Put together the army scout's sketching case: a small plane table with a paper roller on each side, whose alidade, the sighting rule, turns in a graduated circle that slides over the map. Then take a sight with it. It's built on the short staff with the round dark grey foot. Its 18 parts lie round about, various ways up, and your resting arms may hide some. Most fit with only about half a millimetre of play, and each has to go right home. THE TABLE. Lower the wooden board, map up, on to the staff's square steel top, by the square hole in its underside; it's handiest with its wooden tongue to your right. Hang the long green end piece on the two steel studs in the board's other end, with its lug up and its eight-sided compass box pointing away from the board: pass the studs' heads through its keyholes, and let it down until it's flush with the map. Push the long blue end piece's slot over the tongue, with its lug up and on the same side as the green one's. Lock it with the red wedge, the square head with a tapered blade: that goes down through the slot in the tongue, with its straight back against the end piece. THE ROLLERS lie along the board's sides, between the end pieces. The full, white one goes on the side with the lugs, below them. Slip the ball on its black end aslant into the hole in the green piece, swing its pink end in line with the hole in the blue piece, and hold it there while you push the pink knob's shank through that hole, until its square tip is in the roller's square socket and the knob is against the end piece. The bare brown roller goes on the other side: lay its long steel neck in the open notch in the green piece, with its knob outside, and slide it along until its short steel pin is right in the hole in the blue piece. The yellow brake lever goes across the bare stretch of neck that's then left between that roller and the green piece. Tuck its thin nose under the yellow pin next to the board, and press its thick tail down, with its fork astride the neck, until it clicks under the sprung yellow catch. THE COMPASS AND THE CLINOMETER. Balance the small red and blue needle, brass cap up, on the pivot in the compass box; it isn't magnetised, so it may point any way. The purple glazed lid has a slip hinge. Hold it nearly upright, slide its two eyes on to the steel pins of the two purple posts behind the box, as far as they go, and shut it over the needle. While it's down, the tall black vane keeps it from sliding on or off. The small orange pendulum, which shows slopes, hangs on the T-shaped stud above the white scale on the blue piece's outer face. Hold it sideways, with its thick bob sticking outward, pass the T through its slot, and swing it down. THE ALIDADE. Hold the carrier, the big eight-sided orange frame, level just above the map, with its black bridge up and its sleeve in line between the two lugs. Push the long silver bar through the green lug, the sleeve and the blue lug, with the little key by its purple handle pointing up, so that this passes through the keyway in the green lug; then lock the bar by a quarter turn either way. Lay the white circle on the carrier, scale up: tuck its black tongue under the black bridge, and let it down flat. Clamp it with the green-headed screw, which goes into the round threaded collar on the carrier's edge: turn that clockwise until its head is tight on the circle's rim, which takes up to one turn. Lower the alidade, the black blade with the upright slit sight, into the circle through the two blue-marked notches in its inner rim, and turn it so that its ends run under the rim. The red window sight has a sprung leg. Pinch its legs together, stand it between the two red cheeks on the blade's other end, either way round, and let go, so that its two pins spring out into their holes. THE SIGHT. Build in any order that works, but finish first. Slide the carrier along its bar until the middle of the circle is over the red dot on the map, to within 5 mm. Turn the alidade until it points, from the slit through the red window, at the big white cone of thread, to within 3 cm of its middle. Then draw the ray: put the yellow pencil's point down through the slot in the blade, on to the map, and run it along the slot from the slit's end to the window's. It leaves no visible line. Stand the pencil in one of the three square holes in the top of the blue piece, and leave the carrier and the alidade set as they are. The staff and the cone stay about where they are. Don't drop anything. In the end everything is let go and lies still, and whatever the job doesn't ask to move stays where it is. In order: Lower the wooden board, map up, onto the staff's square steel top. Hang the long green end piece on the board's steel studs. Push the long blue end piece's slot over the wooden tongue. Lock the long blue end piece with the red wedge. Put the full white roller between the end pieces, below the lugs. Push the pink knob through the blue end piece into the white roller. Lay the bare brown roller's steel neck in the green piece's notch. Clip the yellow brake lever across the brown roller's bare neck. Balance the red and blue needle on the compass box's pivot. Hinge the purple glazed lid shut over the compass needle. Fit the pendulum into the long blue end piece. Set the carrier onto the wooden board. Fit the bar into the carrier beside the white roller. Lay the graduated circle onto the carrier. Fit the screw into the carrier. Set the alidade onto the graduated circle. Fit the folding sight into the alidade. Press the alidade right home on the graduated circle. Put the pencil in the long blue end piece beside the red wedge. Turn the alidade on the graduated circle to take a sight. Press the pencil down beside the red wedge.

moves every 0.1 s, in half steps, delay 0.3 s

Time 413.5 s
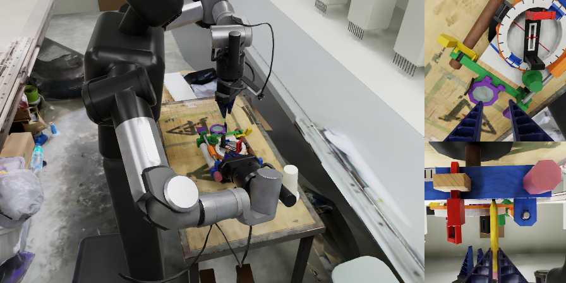C538 R512685476473535590405501470007e479643383 L513676512502600500446501416030e501602572

R502476556
R500488569504498498494
R501492572
R500500562
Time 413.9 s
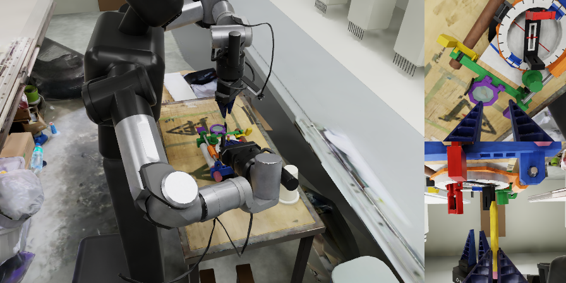C538 R513675482473535590404501471007e480640382 L513676512502600500446501416030e501602572

R499506552
R499516531e502526523
R501522513e495524516
R503516502
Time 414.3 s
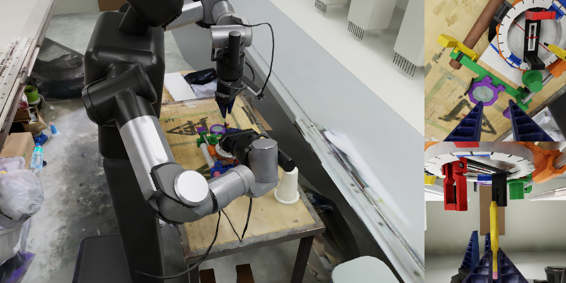C538 R513675494473534590405502470007e484643387 L513676512502600500446501416030e501602572

R501508498
R499504497
hold
hold
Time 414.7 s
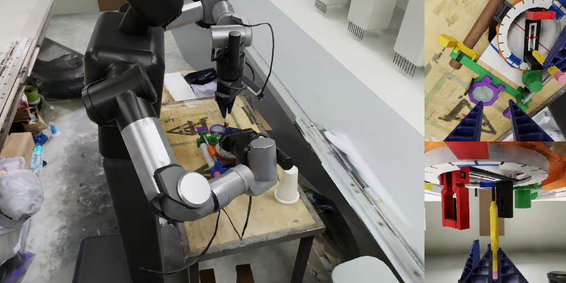C538 R513678497473534590405503470007e485647390 L513676512502600500446501416030e501602572

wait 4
R501502498
R501506496
R501504498
hold
hold
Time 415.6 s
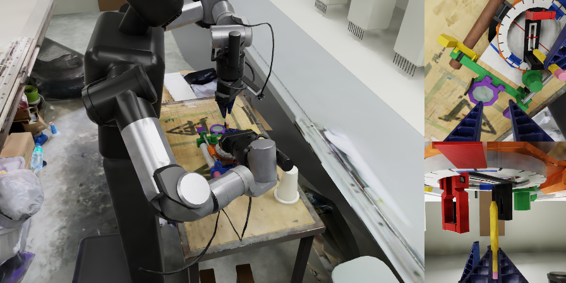C538 R513678497473534590405502470007e484647390 L513676512502600500446501416030e501602572

hold
R500500500
R500502500
R500508500
R499512502
R499514502
R500514500
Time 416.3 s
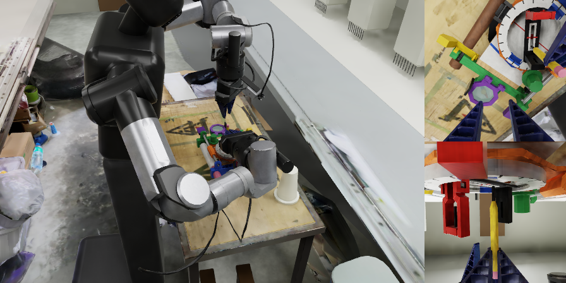C538 R513679496473534590405503470007e484647390 L513676512502600500446501416030e501602572

R498512499
R498508499
R498506499
R498506499
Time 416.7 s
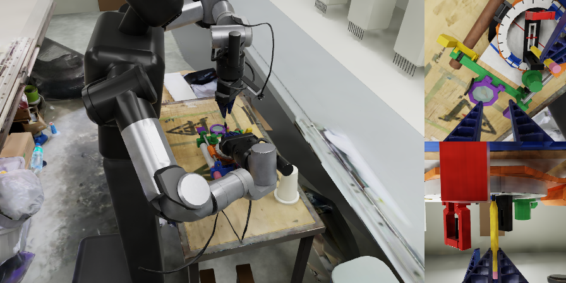C538 R513681497473534590405502470007e484648391 L513676512502600500446501416030e501602572

R498504499
hold
hold
hold
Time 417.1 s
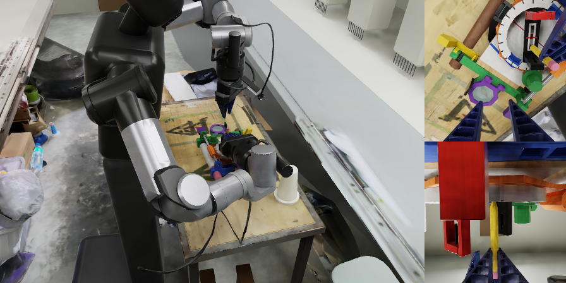C538 R513682497473534590405502470007e484649391 L513676512502600500446501416030e501602572

hold
R499502502
R499504502
R499504502
R500504500
R500504500
R500504500
R500504500
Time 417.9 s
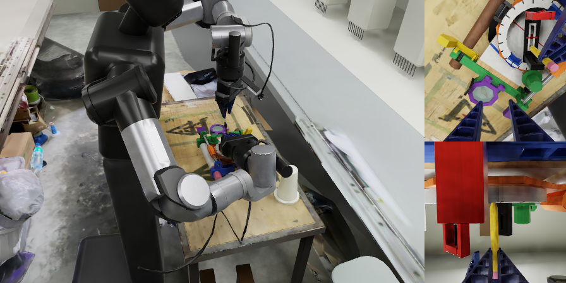C538 R513682497473533590405503470007e484649391 L513676512502600500446501416030e501602572

R500504500
R500504500
R500504500
R498504499
R501504496
R502504494
R507504493
R511504490
R515504488
R517504489
R518504490
R518504490
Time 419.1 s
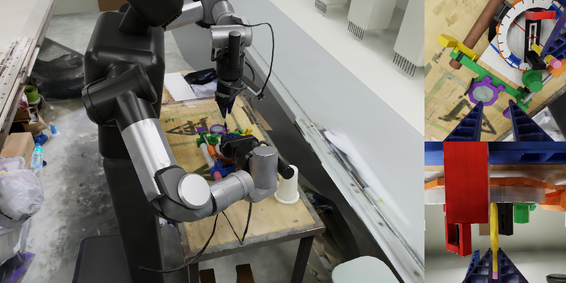C538 R514682495472533590405502470007e484649392 L513676512502600500446501416030e501602572

R518504490
R517504492
R518504490
R518504490
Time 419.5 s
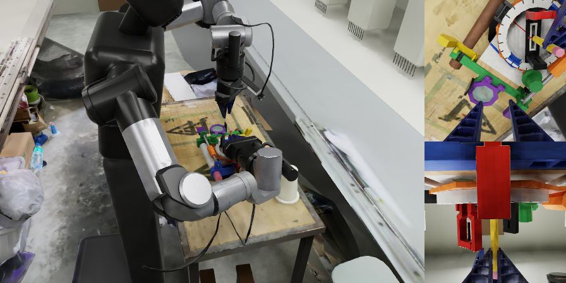C538 R516682494472533590405502469007e485648392 L513676512502600500446501416030e501602572

R512504493
R507504497
R507504497
R507502497
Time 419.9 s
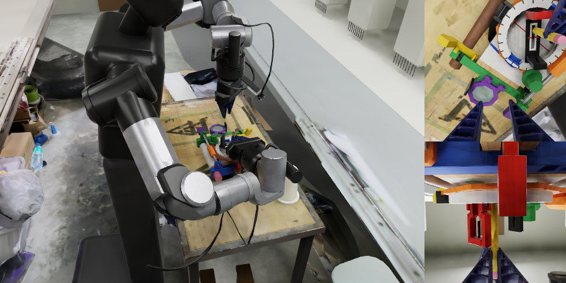C538 R518682493472533590405502470007e486648393 L513676512502600500446501416030e501602572

R505502496
R504504498
R504504498
R504504498
R504504498
R507502497
R508502495
R507504497
R506504499
R506502499
R506504499
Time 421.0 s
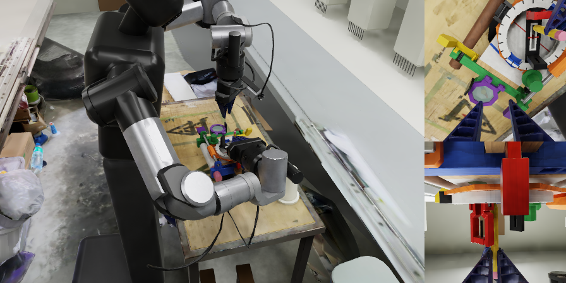C538 R519682492472533590405502470007e487648393 L513676512502600500446501416030e501602572

R506504499
R506504499
R506504499
R504504498
R503498499
R500492500
R497480501
R499468502
R497460493
R494456484
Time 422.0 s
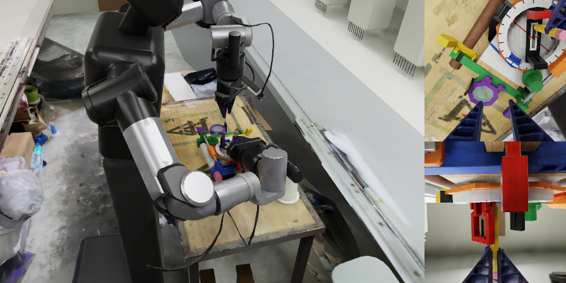C538 R519682492472534590405502470007e486647392 L513676512502600500446501416030e501602572

R490474460498500499494
R488492442497498501494
R488508437497498501494
R492514442496500499494
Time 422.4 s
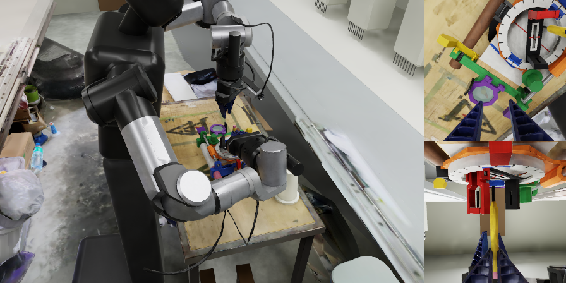C538 R517675489473534590405502470007e485644388 L513676512502600500446501416030e501602572

R496526469
R501534491
R500522500
R500506500
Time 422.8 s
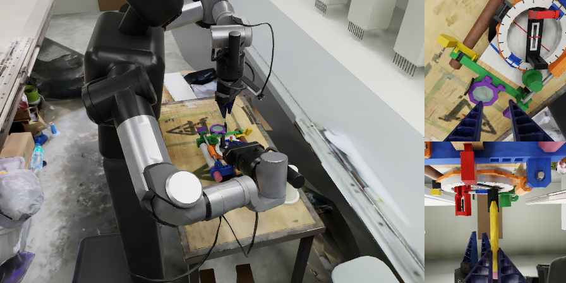C538 R515677477471537588405501469007e481640383 L513676512502600500446501416030e501602572

hold
hold
R501504503
R499510504
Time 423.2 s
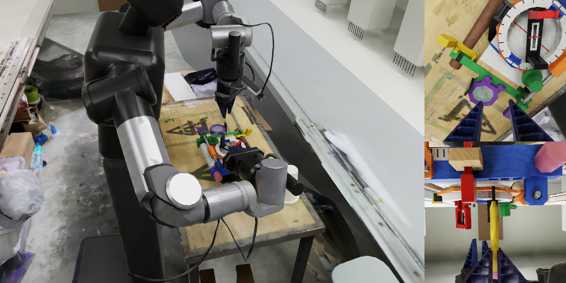C538 R515681477471537588405501469007e481642384 L513676512502600500446501416030e501602572

R501508503
R502508501
R501512498
R500512500
R500512500
